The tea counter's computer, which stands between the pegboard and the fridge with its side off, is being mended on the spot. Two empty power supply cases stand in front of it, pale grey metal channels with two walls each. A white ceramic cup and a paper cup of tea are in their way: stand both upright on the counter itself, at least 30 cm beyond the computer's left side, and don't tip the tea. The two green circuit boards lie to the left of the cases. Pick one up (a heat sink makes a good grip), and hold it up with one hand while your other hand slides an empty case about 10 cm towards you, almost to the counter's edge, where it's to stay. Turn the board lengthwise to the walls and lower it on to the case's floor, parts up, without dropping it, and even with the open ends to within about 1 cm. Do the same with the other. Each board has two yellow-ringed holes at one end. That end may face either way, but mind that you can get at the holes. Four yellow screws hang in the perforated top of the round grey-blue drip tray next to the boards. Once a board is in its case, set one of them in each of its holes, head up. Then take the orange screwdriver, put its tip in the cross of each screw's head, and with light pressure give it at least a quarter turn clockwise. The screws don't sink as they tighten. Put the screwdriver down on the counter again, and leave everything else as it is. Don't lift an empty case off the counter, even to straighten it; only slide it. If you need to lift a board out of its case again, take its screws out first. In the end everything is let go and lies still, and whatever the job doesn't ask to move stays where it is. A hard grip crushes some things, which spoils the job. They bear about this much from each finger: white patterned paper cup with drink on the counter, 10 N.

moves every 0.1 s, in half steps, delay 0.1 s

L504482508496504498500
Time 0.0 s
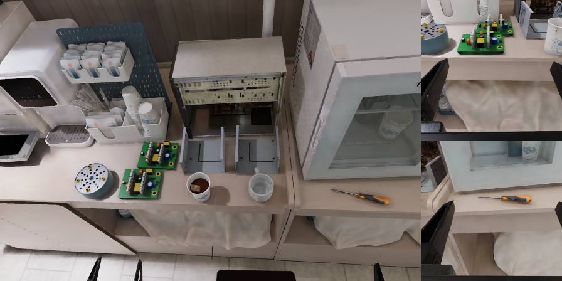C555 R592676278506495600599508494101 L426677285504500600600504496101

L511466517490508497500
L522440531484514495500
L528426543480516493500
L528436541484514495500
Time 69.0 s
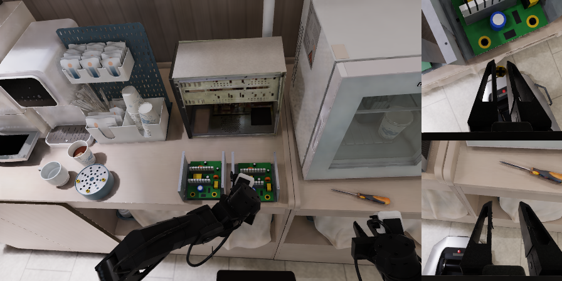C555 R577673301500558582600499501028 L515696328530577556588500452010

L567514527
L539518520
L517516515
L513510513
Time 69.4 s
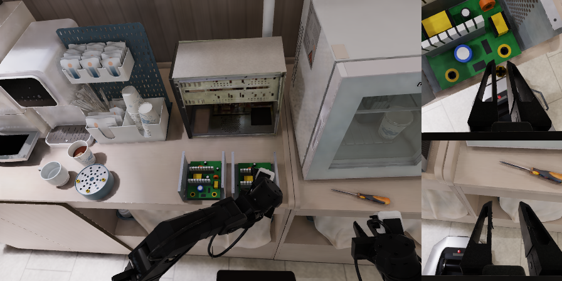C555 R577673301500558582600499501028 L523699332531577556587500451010

L510510507
L508512504
L504508502
L502504500
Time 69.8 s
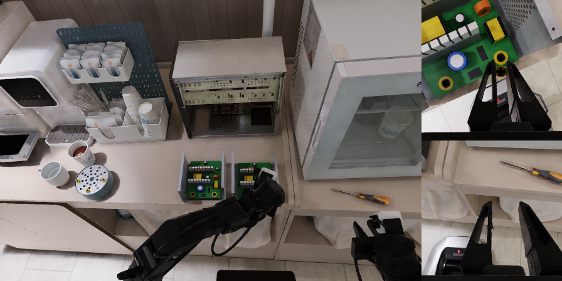C555 R577673301500558582600499501028 L525700333532576556587500451010

hold
hold
hold
hold
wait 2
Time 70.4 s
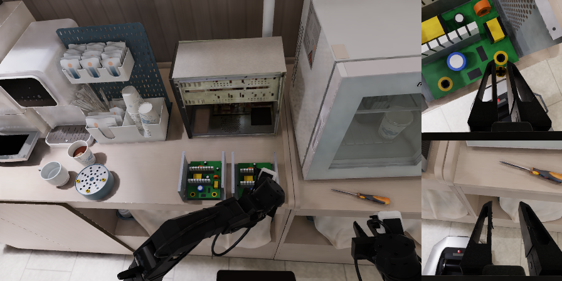C555 R577673301500558582600499501028 L525700333532576556587500451010

L508504508
L515506515
L515510517
L511510513
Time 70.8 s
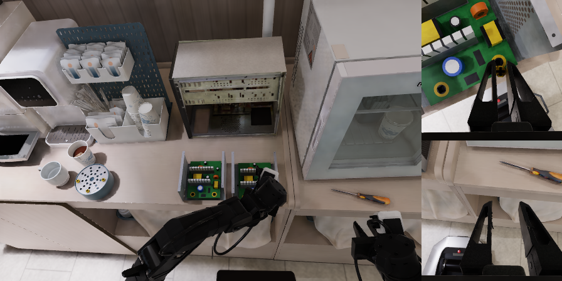C555 R577673301500558582600499501028 L527702334532576556587500451010

L504510510
L502512506
L500514504
L498516500
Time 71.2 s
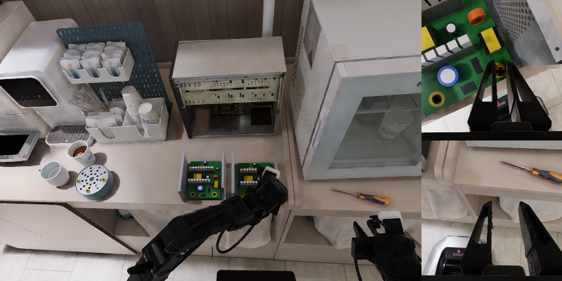C555 R577673301500558582600499501028 L528704336532576557587500451010

L498512500
L498506500
hold
hold
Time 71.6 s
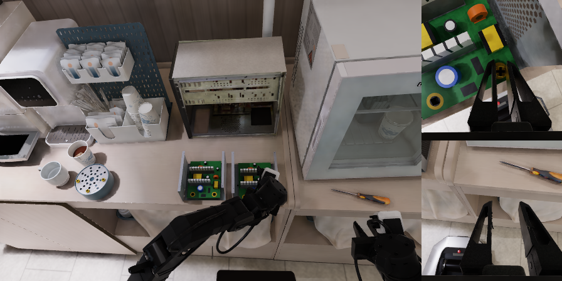C555 R577673301500558582600499501028 L528706336532576557587500451010

hold
L500500500498500500514
L500500500498500500507
hold
hold
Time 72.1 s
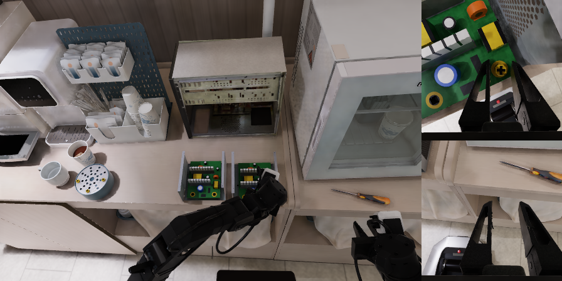C555 R577673301500558582600499501028 L527706335532577556587500451019

hold
hold
hold
L500490498
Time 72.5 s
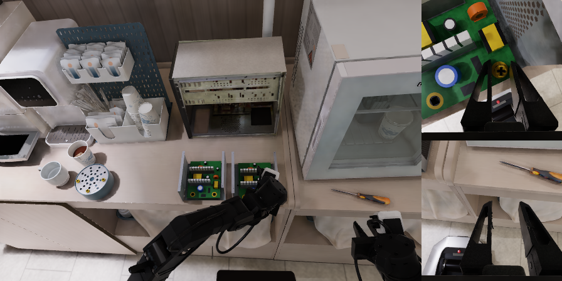C555 R577673301500558582600499501028 L528706336532577556587500451017

L500482498
L493468488
L487460481
L481452471
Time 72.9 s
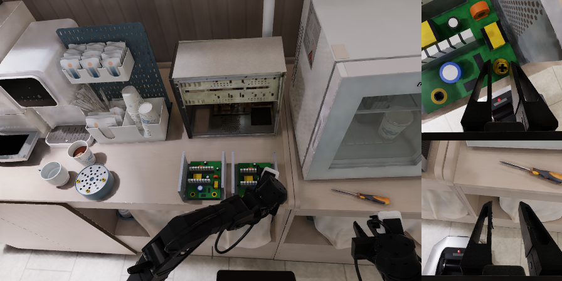C555 R577673301500558582600499501028 L526703335531577555587500451017

L476456467
L446470467504490500500
L420482470506482500500
L386490470506474502500
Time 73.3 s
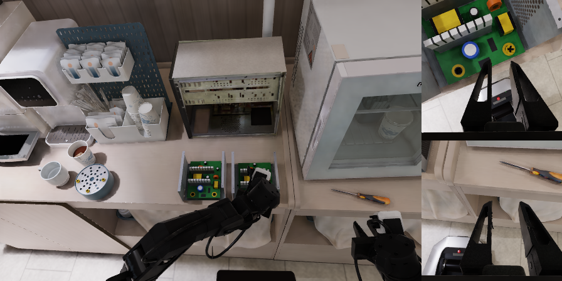C555 R577673301500558582600499501028 L519696331529576558590500456017

L366492471506468502500
L357490475508468500504
L353490485508468500500
L351490491506468500505
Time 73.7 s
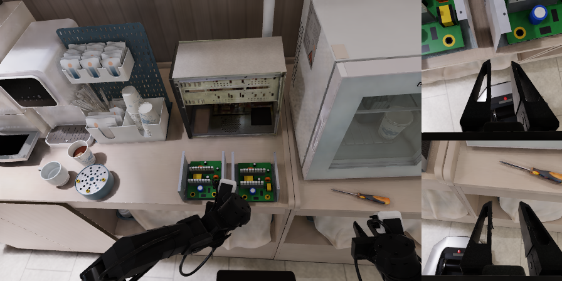C555 R577673301500558582600499501028 L494694326516573567597501475019

L352490495506470500500
L352490501508472500500
L352490505508472500500
L352490507506474500505
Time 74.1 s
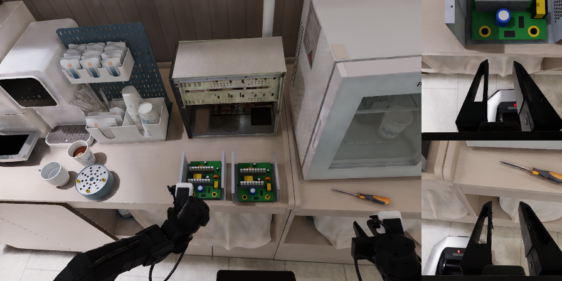C555 R577673301500558582600499501028 L466692326503570572600502495023

L352490509506476498505
L354490511506476498505
L356490511506476500500
L362490513506478500500
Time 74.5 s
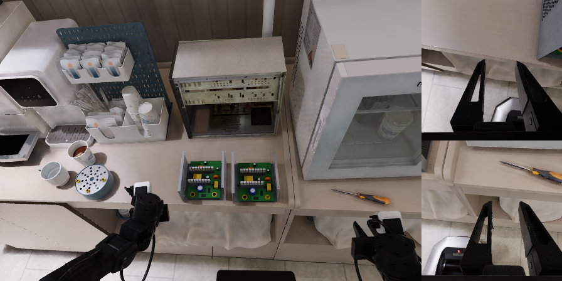C555 R577673301500558582600499501028 L435690329491567574599501510029

L367490515504480500500
L365490521504482500500
L363488527504482500500
L360488537504484500500
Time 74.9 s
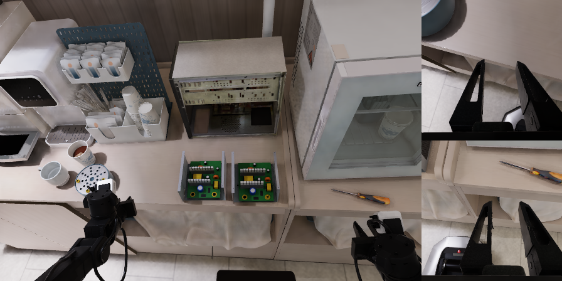C555 R577673301500558582600499501028 L410689333485566574598501520029

L360488543502486500500
L368490551502490500500
L379490554502492500500
L418512538
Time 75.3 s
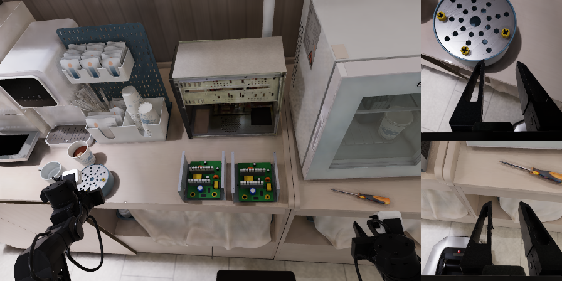C555 R577673301500558582600499501028 L388687341481565574597500525029

L453532522
L486538505
L498532500
L502516498
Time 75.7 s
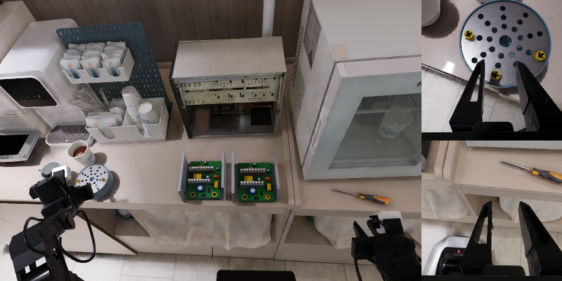C555 R577673301500558582600499501028 L379691345479564574596500527029

L502506500
hold
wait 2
L502504498500510500500
L502508498500520500500
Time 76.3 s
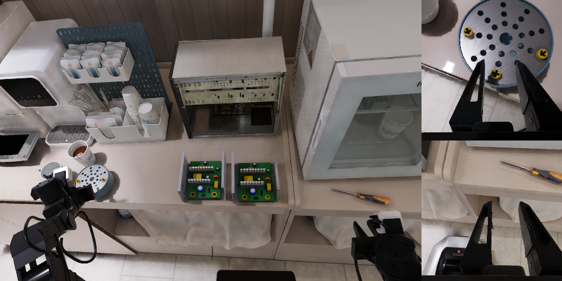C555 R577673301500558582600499501028 L380692345482564575597500523029

L494514494498528500495
L494516494498536500495
L490514497500524498492
L490512499500512498494
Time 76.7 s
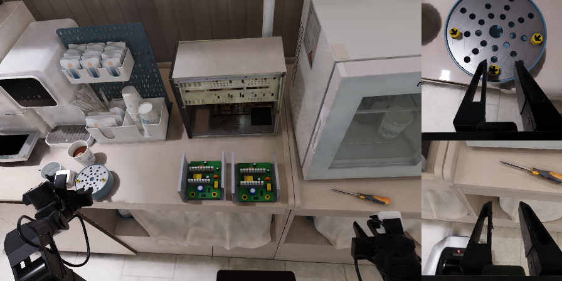C555 R577673301500558582600499501028 L380695344497564576600501504024

L496514500500506500495
L498516500
L500512500
L502508498
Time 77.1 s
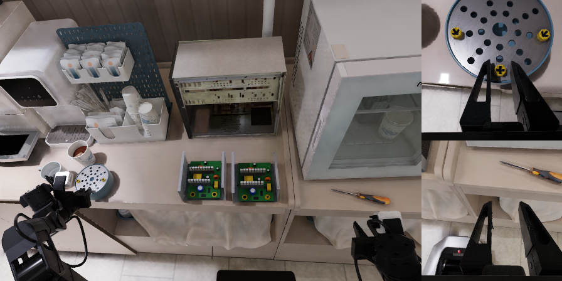C555 R577673301500558582600499501028 L379697345500564577600501500018

L500502500500500500495
L500502500500500500495
L500502500500500500493
L502502498500500500494
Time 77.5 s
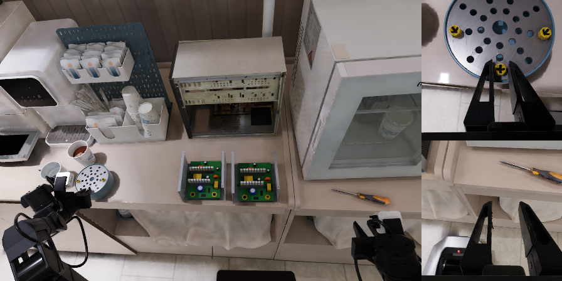C555 R577673301500558582600499501028 L379698345500564577600501500013

L502502498500500500495
L502500498498500498495
L500500498498498498495
L500500498500498500495
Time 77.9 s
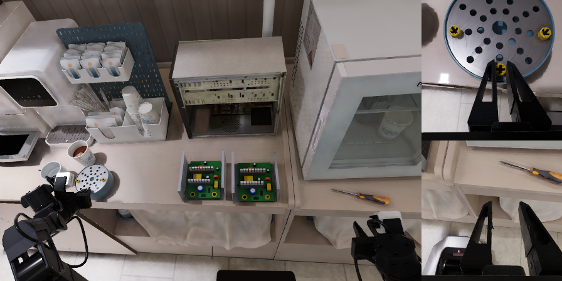C555 R577673301500558582600499501028 L379698345500564577600501500010

L502500500500500500506
hold
hold
hold
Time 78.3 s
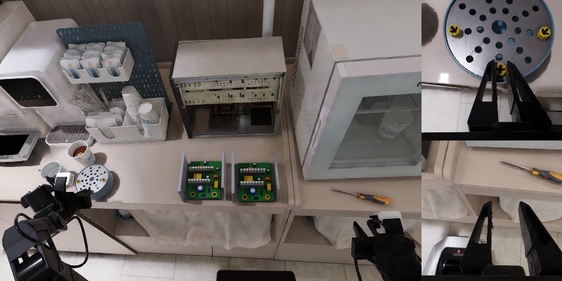C555 R577673301500558582600499501028 L379698345500564577600501500010

hold
L498488500
L500476500
L502460500
L502444502
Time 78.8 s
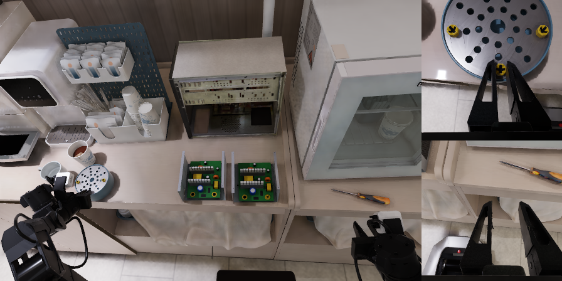C555 R577673301500558582600499501028 L380697344501566575600499500010

L539456480504504504500
L578476458504506504500
L617496442502508502500
L631504443502510500500
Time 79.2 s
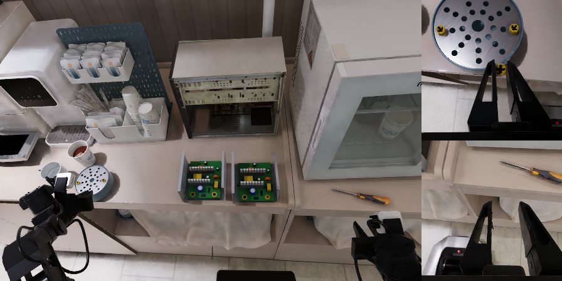C555 R577673301500558582600499501028 L389690338501565576600500499010

L640504451502510500500
L640504459502510502500
L635502469504514502500
L627502474504514502500
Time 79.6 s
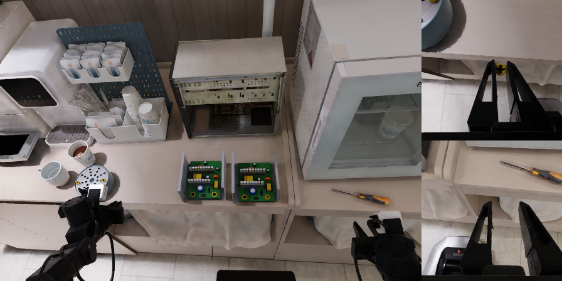C555 R577673301500558582600499501028 L414692329503566575600500496010

L619502480504512500500
L617500482504514500500
L615500484502514500500
L617500486502512500500
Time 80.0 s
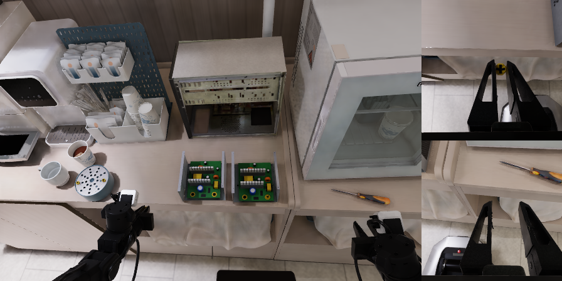C555 R577673301500558582600499501028 L439693325507565576600500491010

L630502488502512500500
L640502489502514500500
L650504491502516500500
L654504494502514500500
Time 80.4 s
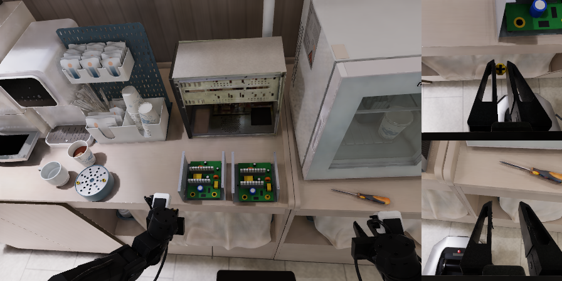C555 R577673301500558582600499501028 L459694322510565576599500487010

L658504502500514498500
L659504506500514498500
L651502518502510498500
L647502525502510498500
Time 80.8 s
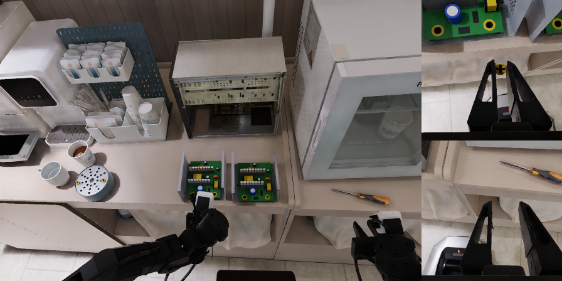C555 R577673301500558582600499501028 L491696323515565574598501479010

L614504532502508498500
L582504538502504498500
L538508536
L516508535
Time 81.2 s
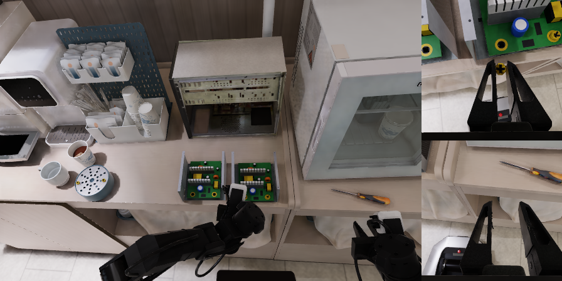C555 R577673301500558582600499501028 L507697328518565574597501476010

L501508528
L503508520
L507510512
L506512508
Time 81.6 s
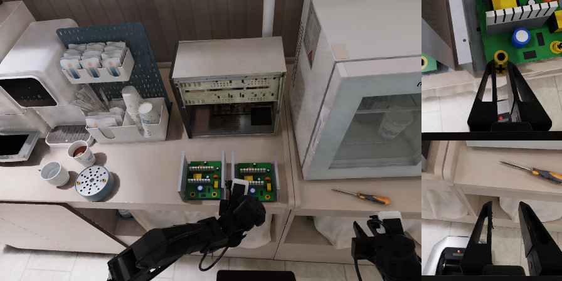C555 R577673301500558582600499501028 L507699332518565574597501476010

L504508504
L502504502
hold
L504500502
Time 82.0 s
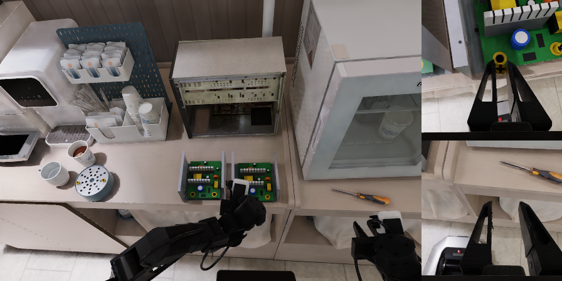C555 R577673301500558582600499501028 L508700332518564574597501476010

L504500502
hold
hold
hold
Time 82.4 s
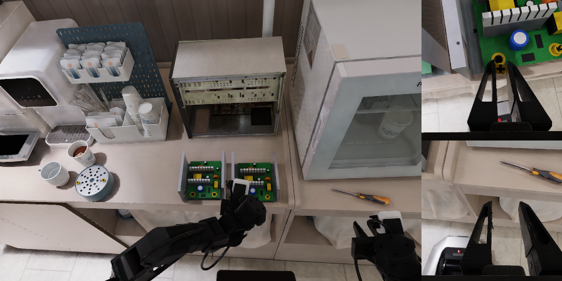C555 R577673301500558582600499501028 L508700333519564574597500476010

hold
L503502512
L505506522
L505510522
L505510516
L504512508
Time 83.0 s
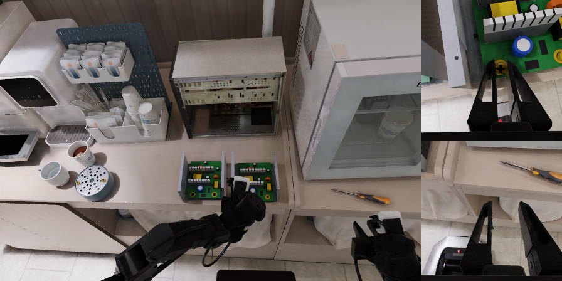C555 R577673301500558582600499501028 L509703336518565574597500476010

L502514504
L500514502
L500516500
L498512500
